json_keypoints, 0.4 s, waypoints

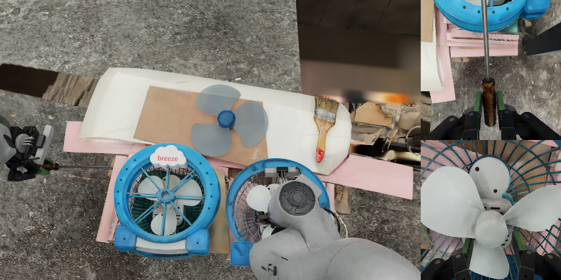R 362 -158 121, 11 -4 -99, 17 -98 6, 54. L 383 431 284, 0 -30 -95, -100 0 0, 19. Camera 78 -7 1261, 39 5 -92, 12 -99 0
{"right": {"points": [348.2, -152.6, 240.0, 355.4, -121.4, 118.6, 368.2, -193.7, 123.1]}, "left": {"points": [382.5, 467.6, 397.9, 363.4, 431.0, 283.6, 402.3, 431.1, 283.7]}}

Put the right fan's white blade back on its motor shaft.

{"right": {"points": [355.1, -149.7, 242.2, 362.8, -115.3, 120.9, 376.6, -192.9, 125.5]}, "left": {"points": [382.3, 467.4, 398.5, 372.5, 430.3, 284.3, 392.8, 430.6, 284.3]}}
